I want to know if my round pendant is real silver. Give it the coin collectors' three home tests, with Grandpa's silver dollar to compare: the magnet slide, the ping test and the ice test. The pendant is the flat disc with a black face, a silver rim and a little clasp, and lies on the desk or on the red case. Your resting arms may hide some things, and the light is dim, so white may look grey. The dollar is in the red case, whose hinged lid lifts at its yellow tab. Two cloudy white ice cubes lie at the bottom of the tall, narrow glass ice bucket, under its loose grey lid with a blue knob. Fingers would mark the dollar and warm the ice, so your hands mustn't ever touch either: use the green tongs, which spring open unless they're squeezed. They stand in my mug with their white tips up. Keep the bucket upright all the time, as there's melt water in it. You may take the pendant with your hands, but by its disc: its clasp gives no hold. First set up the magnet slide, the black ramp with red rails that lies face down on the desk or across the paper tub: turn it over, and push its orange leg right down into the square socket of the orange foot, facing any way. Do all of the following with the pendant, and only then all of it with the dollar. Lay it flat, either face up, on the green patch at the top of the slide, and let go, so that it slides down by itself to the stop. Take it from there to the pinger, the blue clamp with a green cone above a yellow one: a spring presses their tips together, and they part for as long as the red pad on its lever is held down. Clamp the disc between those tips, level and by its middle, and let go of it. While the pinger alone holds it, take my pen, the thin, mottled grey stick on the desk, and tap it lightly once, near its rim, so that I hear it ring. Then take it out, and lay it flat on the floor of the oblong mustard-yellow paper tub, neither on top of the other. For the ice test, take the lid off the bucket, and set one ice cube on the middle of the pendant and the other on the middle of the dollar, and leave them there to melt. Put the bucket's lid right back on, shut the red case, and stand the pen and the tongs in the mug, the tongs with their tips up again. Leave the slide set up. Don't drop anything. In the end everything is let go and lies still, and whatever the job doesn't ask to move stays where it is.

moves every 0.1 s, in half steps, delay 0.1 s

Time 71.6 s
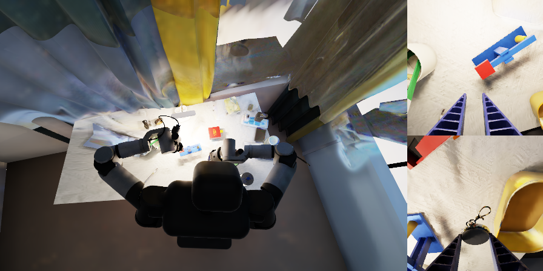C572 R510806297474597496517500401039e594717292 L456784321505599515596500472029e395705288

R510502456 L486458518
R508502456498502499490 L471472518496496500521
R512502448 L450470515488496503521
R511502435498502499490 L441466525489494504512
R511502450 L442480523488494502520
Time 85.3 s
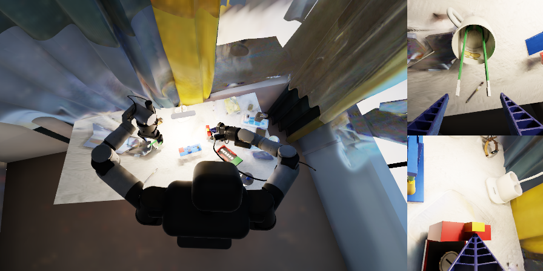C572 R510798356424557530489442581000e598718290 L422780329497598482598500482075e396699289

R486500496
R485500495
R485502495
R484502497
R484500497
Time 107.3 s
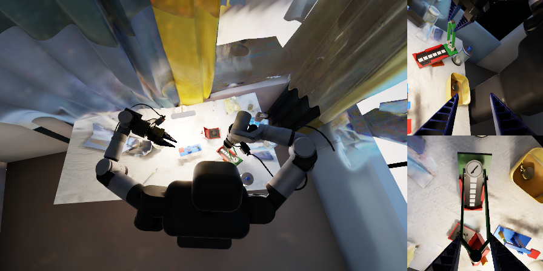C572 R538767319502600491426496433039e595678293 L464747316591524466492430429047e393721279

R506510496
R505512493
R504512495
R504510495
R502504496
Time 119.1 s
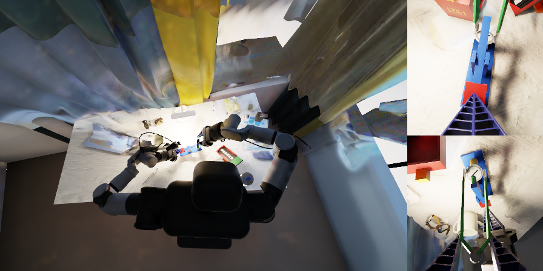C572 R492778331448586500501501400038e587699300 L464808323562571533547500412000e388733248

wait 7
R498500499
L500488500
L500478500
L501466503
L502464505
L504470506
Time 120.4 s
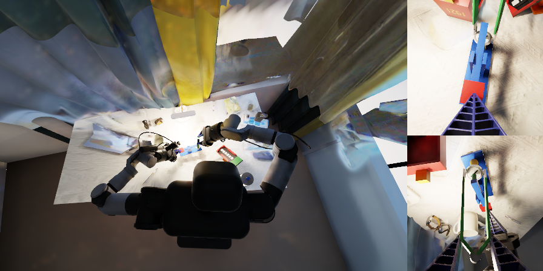C572 R492778331448586500501501400038e587699300 L463805321562572532547499412000e387731248

L503472508
L502474510
L502476510
L505478509
L505478509
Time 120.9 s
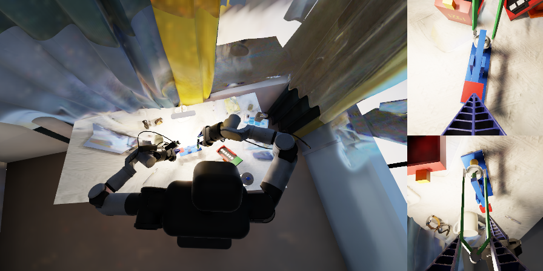C572 R492778331448586500501501400038e587699300 L463801321562572532547499412000e385728248

L503478508
L503478508
L505480509
L505484509
L502486510
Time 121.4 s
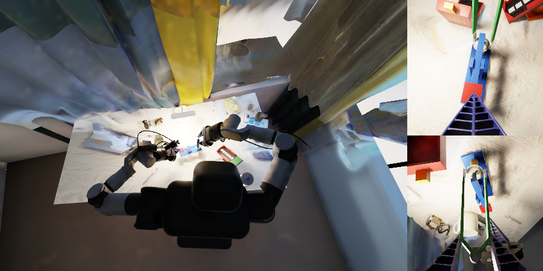C572 R492778331448586500501501400038e587699300 L463799321562572532547499412000e385727248

L502488510
L505488509
L505488509
L505488509
L503490508
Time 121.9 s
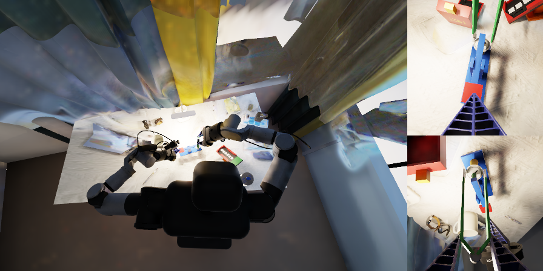C572 R492778331448586500501501400038e587699300 L463799321562572532547499412000e385727248

L503490508
L505488509
L504488511
L504488511
L504488511
L504488511
R500498500500502500509 L485492495498498504514
L466500479493496510506
L451508463489492515500
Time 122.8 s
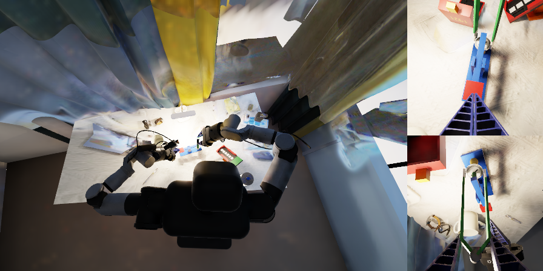C572 R491778331448586500501501400039e587698300 L461798320560574532548499412005e384725248

R504502502501500498509 L448508458488492517500
R504502502 L459506465492494514505
L458506466492494514507
L450508461488492517506
L451508461488494517500
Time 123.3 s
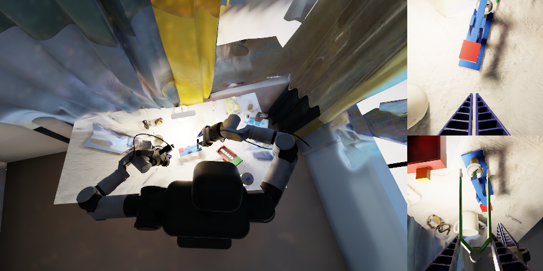C572 R491778331449586501501501400041e587698300 L448801310546584528555497416007e380716244

L452508460488494517505
L448508460487492516500
L451508461489492515500
R500486500 L451508461488492517505
R500470500 L449508456486492518500
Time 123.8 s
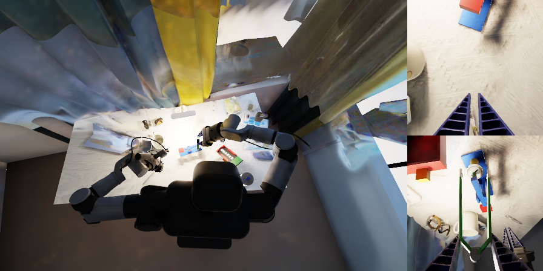C572 R492778331449586501501501400041e587698300 L434804300531593520561497421014e378707242

R497462501 L451506463489494515500
R500460500 L451508461489494515500
R501458498 L448510460488492519500
R500460500 L451508461488492517500
R529472499 L453508462489492515507
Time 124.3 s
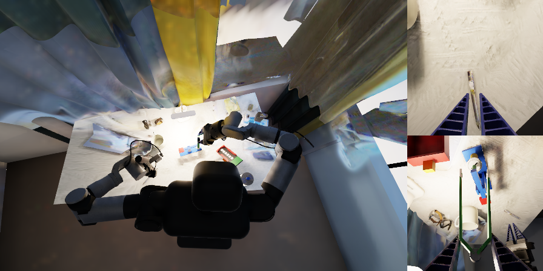C572 R492769331449586501501501400041e589693299 L420807289514598510568498426017e378701241

R557482499 L451508461489492515507
R551492498 L464506471491496511500
R539496495 L475504483494498508500
R539498495 L481502488495496507500
R538500497 L483502488496496505500
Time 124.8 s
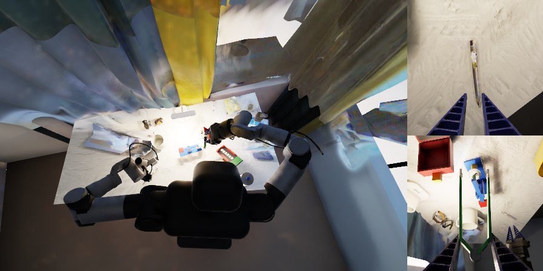C572 R504765330449586501501502400041e597691294 L411808281503600502572499430023e378698241

R528498497 L489502491498498504500
R519498497 L492502492
R516500498
R514500497
R512498498 L500498504
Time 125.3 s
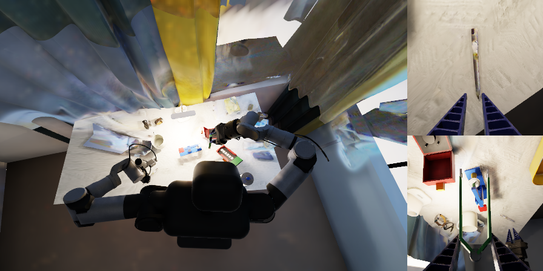C572 R511765330449586501501502400041e601691291 L408809279501600501573500431023e378697241

R509498500 L500498504
R509498500
R509500500
R509500500
R507498499
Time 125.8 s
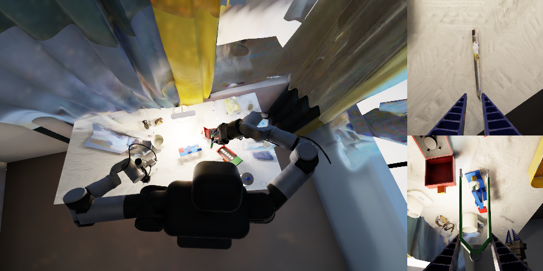C572 R514765330449586501501502400041e603691289 L408809279501600501573500431023e378697241

hold
hold
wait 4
L502520496497498501500
L504542495497496501500
L506554496500494500500
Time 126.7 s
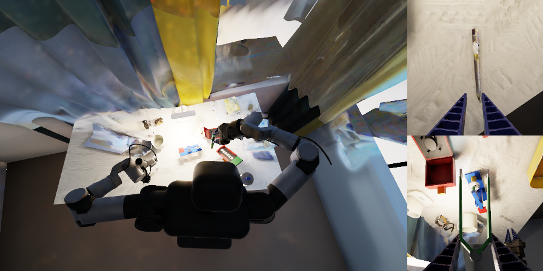C572 R514765330449586501501501400041e604691289 L408811279500600500573500432023e378701240

L506558496500492500500
L504550495
L503538499
L499520502500500500476
L500506500500500500476
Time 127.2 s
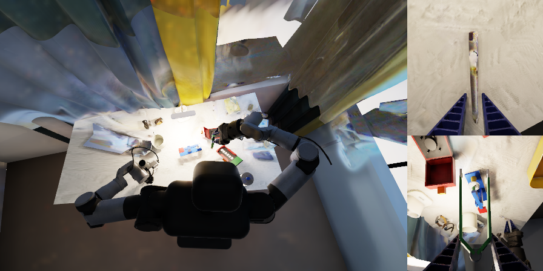C572 R514765330449586501501501400041e604691289 L409823278500600500576500435017e380714237

L500500500500500500489
L502500501500500500493
L502500501500500500493
L502500501500500500494
L502474501
L502448501
L528438510500496500494
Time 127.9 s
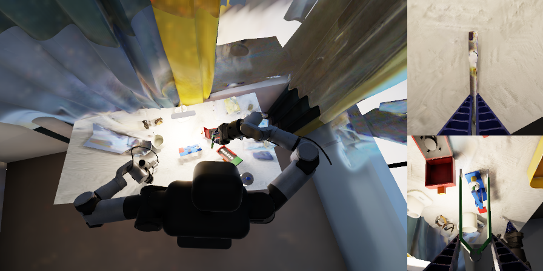C572 R514765330449586501501501400041e604691289 L409820278500600500576500435007e380713238

L558440517500492500493
L571458527500492500494
L571478527500490500494
L574486526501490498494
L545490517
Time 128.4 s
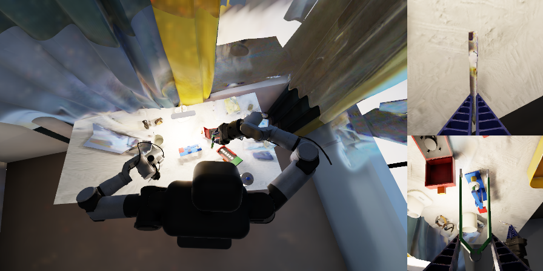C572 R514765330449586501501501400041e604691289 L423809282499600498582500443007e381717244

L543490516500496500494
L558488517497490501494
L574484526500492500494
L543490516
L544490515501496498494e517510547
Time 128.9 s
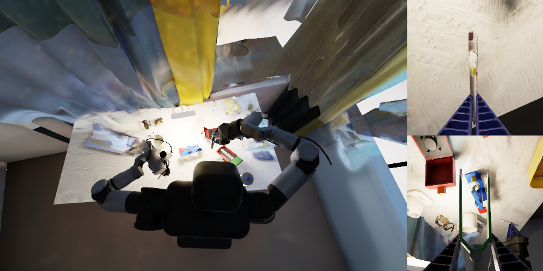C572 R514765330449586501501501400041e604691289 L436806287499600497586500449007e387730254

L557488518498490499494e527514564
L568486525500492500494
L541492516
L542492514499494502494e525502552
L556488518497488501494e538502569
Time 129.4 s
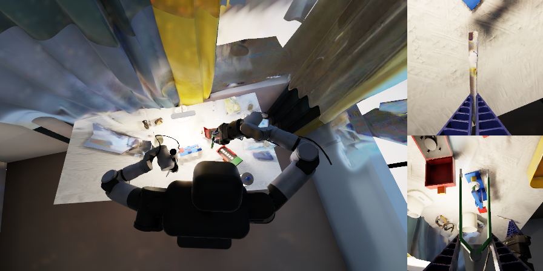C572 R514765330449586501501501400041e604691289 L449804291499600496590499456007e395736266

L568484525500492500494
L539492515
L540492513499494502494e529492548
L554488517499490502494e543488562
L567484527500492500494
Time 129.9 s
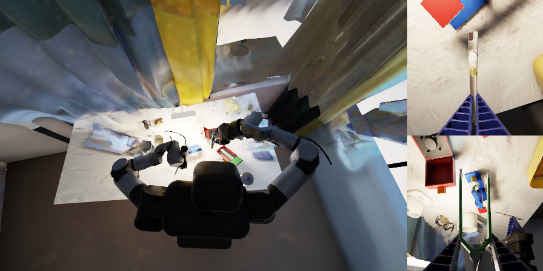C572 R514765330449586501501501400041e604691289 L463801295499600495593499464007e404737280

L539492515
L541492516499494502494
L556490518499490502494e549478554
L567486522500490500494e551466559
L536490518
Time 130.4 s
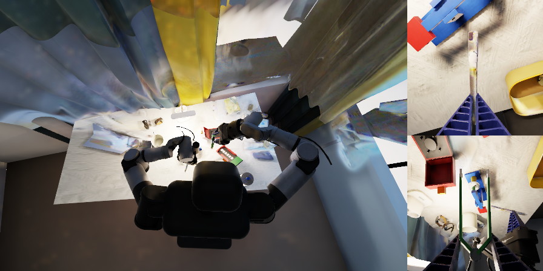C572 R514765330449586501501501400041e604691289 L477798299499600494596499471007e416735291

L530504515499496502494
L529514519497494501494
L531514520e523472527
L523512517500496500494e517462531
L509506515
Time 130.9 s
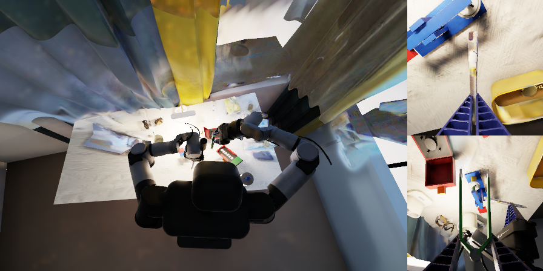C572 R514765330449586501501501400041e604691289 L486799303500600493597499476007e424732298

L502510510
L504514506
L501516507e503478512
L500514504e502472516
L496508509
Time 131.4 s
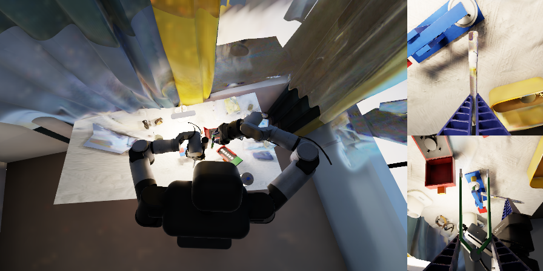C572 R514765330449586501501501400041e604691289 L487802305500600493597499476007e426728300

L500508504
L500510504
L500510504
L499506502e504488506
Le503488508
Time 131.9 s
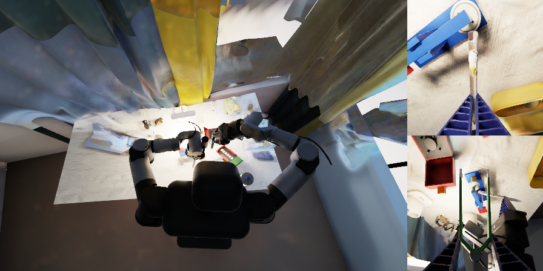C572 R514765330449586501501501400041e604691289 L487804307499600493597499476007e426727301

hold
hold
hold
L499514502500500500505
L497528503
L496538498
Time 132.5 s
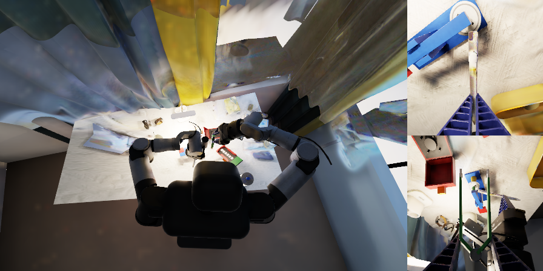C572 R514765330449586501501501400041e604691289 L487806307499600493597499476007e426726302

L499542497
L499508497
L499474497
L500452489
L499444478
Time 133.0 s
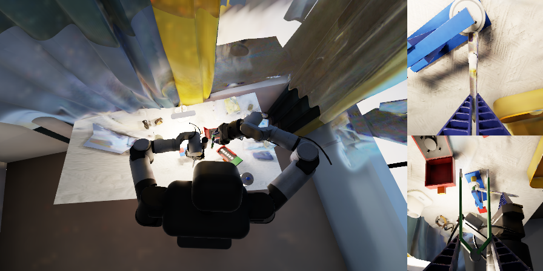C572 R514765330449586501501501400041e604691289 L486808307499600493597500477007e426726301

L499440478
L500440485
L494462473498508504500
L486486457494516508500e510476513
L473494451489522515500e515472515
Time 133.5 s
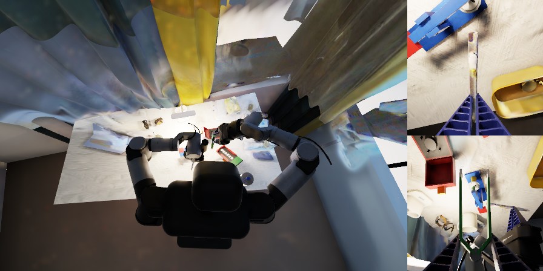C572 R514765330449586501501501400041e604691289 L485796300497600491596501473007e424721303

L460492461489526519500
L452488490488528519500
L445486517486530518500
L440486533488526519500e510450517
L440486533488526519500e514446517
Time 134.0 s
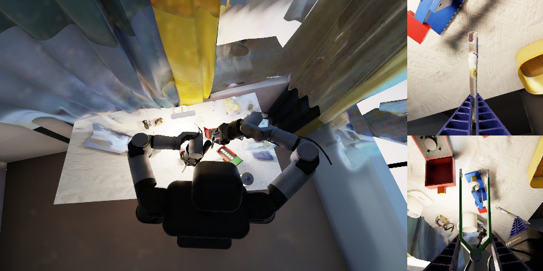C572 R514765330449586501501501400041e604691289 L473793296477596482585511449007e427716306

L438486538489526521500
L437486534487526520500
L440486533487528520500
L440484533487528520500e519464511
L441486531488526519500e522458510
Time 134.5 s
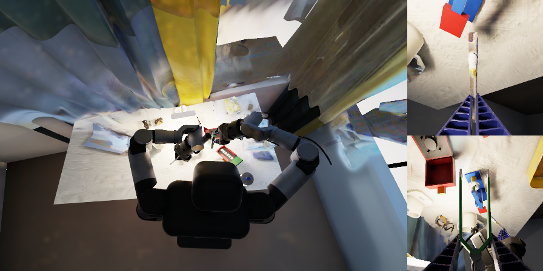C572 R514765330449586501501501400041e604691289 L456789304456587479566516427007e431708309

L437484536489526519500
L438484532487528520500
L440486533487528520500
L440486533487528520500e520476504
L441484531487528520500e520470504
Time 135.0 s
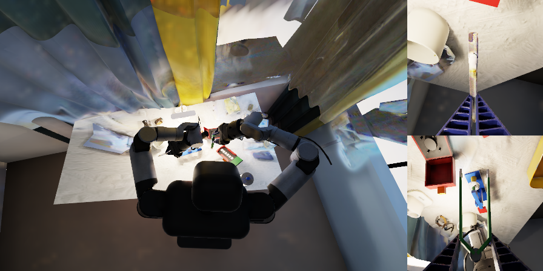C572 R514765330449586501501501400041e604691289 L440785313436575483542515411007e434702310

L439482535487528520500
L437484534487528520500
L441484535488528519500
L444486539488526519500
L466492522493514512500
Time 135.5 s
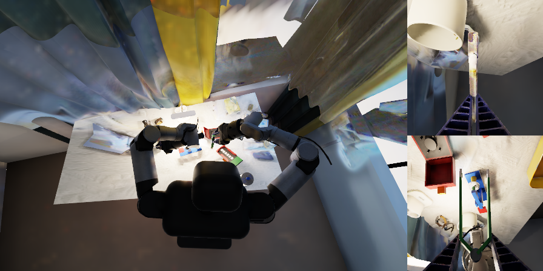C572 R514765330449586501501501400041e604691289 L425781322421561494515508401007e437699311

L484494528494510508500
L488496538494514508500
L487496540496512509500
L491498531495508507500
L493498521498506504500
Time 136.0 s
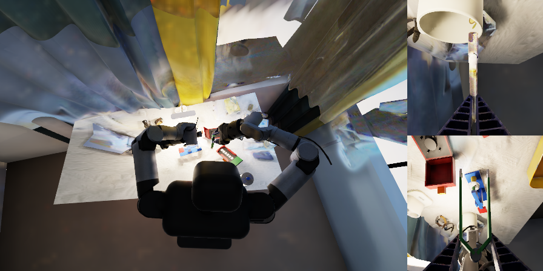C572 R514765330449586501501501400041e604691289 L420780330416554499503503400007e439700311

L495498517498504504500
L497498516497504503500
L497500516499504502500
L497500512
L498500510499504502500
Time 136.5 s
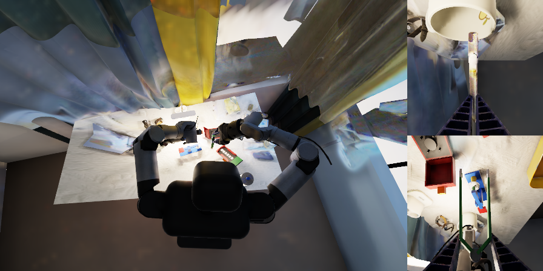C572 R514765330449586501501501400041e604691289 L419780335415552501499502400007e440701311

L499498513e496514498
L500498511498504504500e496514498
L499502506
L500502504
hold
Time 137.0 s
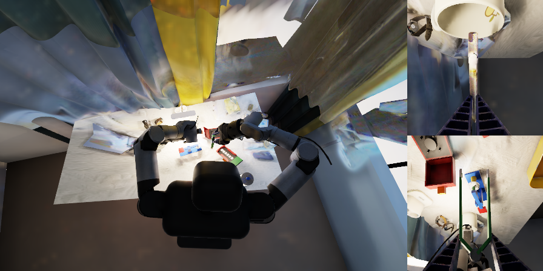C572 R514765330449586501501501400041e604691289 L418779337414551503497501400007e440703311

hold
hold
hold
L500524500500500500490
L499546502
L496560498
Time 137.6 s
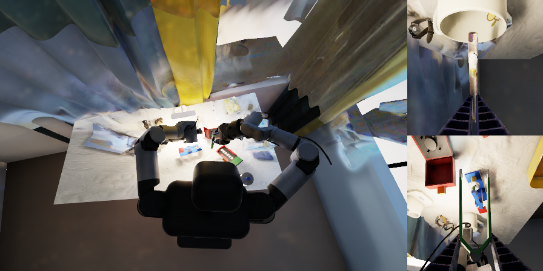C572 R514765330449586501501501400041e604691289 L418783338414551504496501400007e441705311

L496560498
L496548498e502550490
L496536500e498544488
L500536496
L501530498
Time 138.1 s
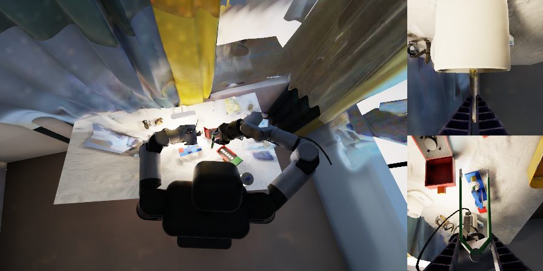C572 R514765330449586501501501400041e604691289 L417795338414551504496501400007e443717309

L500522500
L498516499
L498514499e497520492
L498512499e495520491
L502512496
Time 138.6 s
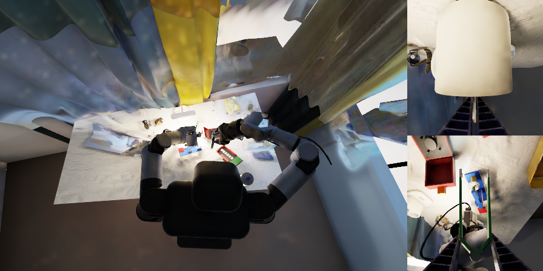C572 R514765330449586501501501400041e604691289 L417800338414550504496501400007e445722307

L503510499
L502510501
L500510500
L500508500
hold
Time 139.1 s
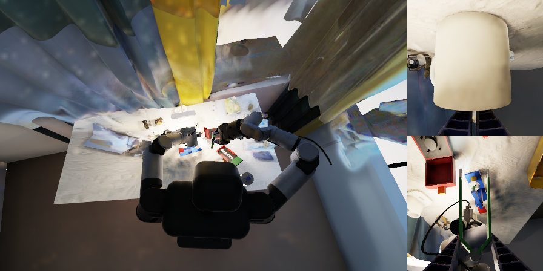C572 R514765330449586501501501400041e604691289 L418803338414551503497501400007e446724306

hold
hold
hold
L498500499500500500516
L498500499500500500516
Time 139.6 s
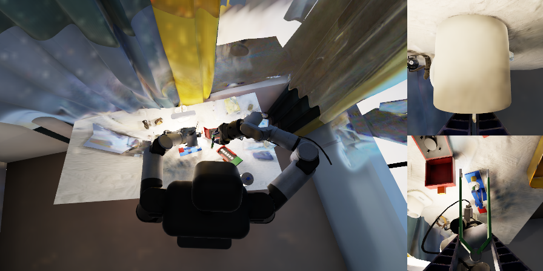C572 R514765330449586501501501400041e604691289 L418803338414551503497501400008e446725306

L500500500500500500511
hold
hold
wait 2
L513476499
L529452498
